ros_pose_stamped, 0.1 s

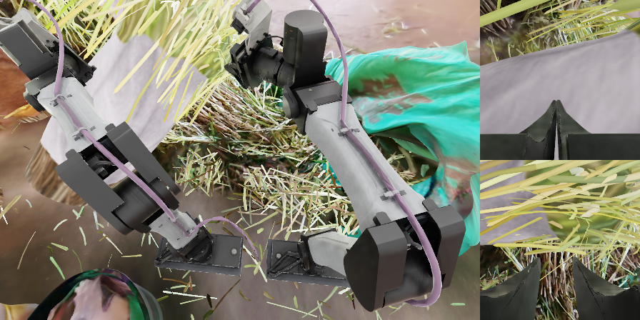R 354 80 442, 57 81 -15, 82 -55 15, 31. L 366 452 399, 84 40 -38, 53 -78 34, 0. Camera -85 2 842, 45 8 -89, 10 -99 -4
right_pose: {position: {x: 0.3538, y: 0.0796, z: 0.4419}, orientation: {x: -0.645, y: -0.400, z: -0.598, w: 0.257}}
right_gripper: {position: 0.0310}
left_pose: {position: {x: 0.3665, y: 0.4523, z: 0.3986}, orientation: {x: -0.761, y: -0.332, z: -0.557, w: 0.018}}
left_gripper: {position: 0.0000}

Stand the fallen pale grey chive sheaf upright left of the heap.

right_pose: {position: {x: 0.3538, y: 0.0795, z: 0.4421}, orientation: {x: -0.645, y: -0.400, z: -0.598, w: 0.257}}
right_gripper: {position: 0.0306}
left_pose: {position: {x: 0.3670, y: 0.4518, z: 0.3974}, orientation: {x: -0.762, y: -0.331, z: -0.556, w: 0.017}}
